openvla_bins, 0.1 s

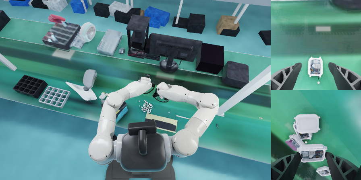R 201 14 1303, 0 7 100, -82 57 -4, 44. L 109 -59 1350, 18 -7 98, 96 24 -16, 51. Camera 1211, -2 -49 -87

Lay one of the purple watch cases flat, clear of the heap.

128 128 128 128 128 128 108 128 128 128 128 128 128 162
